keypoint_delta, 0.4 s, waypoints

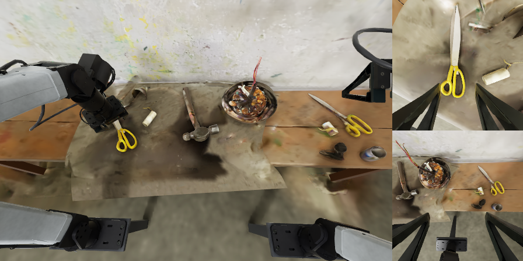R 354 242 216, -2 89 46, 100 3 -1, 98. L -288 459 285, -11 98 18, 78 -2 62, 61. Camera 546, -1 88 48, 100 1 0

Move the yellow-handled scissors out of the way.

L496571499495504490500499498
